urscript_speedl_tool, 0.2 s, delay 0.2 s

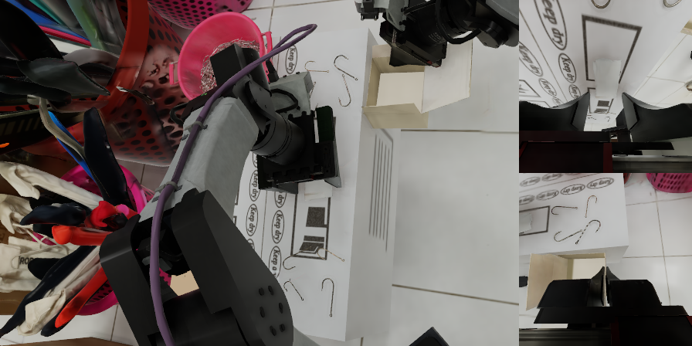R -140 725 356, -86 51 8, 16 12 98, 2. L -262 684 167, 2 100 3, 100 -2 3, 65. Camera 697, -45 86 24, 89 46 0

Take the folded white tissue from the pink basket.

speedl(in_tool([0.000, 0.000, 0.000, 0.00, 0.00, 0.00]), a=5) # right
rq_move(254) # right
speedl(in_tool([-0.002, 0.001, 0.001, 0.00, -0.02, 0.00]), a=5) # left
rq_move(62) # left
